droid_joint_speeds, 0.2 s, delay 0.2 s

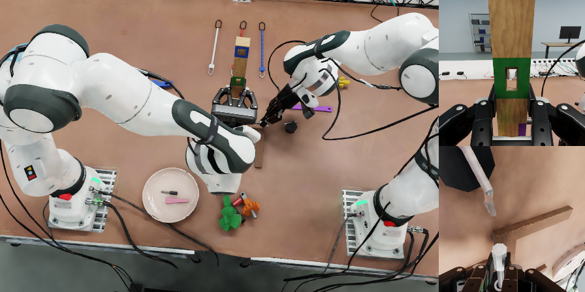R joints 28 22 12 -134 64 137 83, 298 -116 48, -40 54 -74, -87 3 49, 17. L joints -58 18 -31 -128 100 85 -144, 290 -2 311, 100 -6 1, -6 -100 0, 37. Camera -283 21 1153, 39 2 -92, 8 -100 1

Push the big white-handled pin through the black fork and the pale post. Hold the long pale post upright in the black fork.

[0.00, -0.01, 0.00, -0.01, 0.00, 0.00, 0.00, 1.00, 0.00, 0.02, 0.00, 0.00, 0.00, -0.01, -0.01, 1.00]
